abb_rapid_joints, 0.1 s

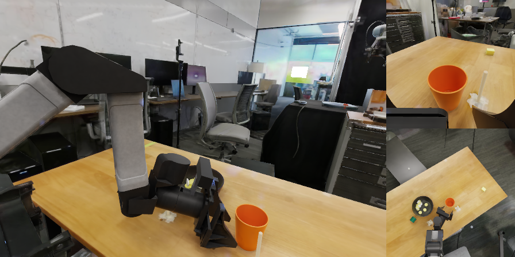R joints -22 140 53 70 26 6, 438 -252 42, 64 -72 -26, -75 -66 2, 74. Camera 94 -414 401, 73 62 -29, 66 -75 6
MoveAbsJ [-22.0,140.1,52.9,70.3,25.7,6.5], vmax, fine, tool0;
g_MoveTo 73.9;

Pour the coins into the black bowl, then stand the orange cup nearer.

MoveAbsJ [-20.9,125.4,51.6,48.5,26.0,11.0], vmax, fine, tool0;
